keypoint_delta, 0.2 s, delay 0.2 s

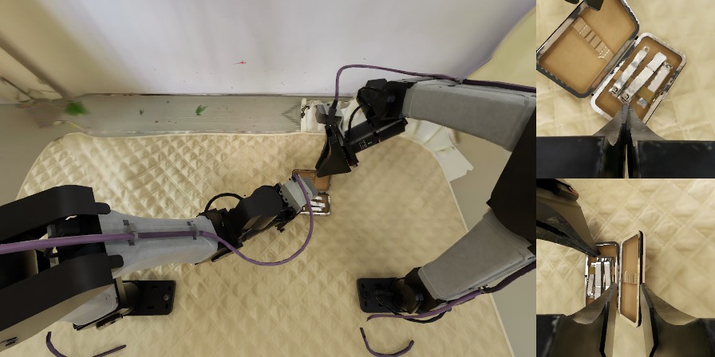R 134 488 231, -82 53 -21, 2 39 92, 23. L 77 539 152, 76 45 47, 53 -1 -85, 0. Camera 563, 1 92 39, 100 -1 0

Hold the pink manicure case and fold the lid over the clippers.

R498490447502501499503500489 L496474497506487502506487502
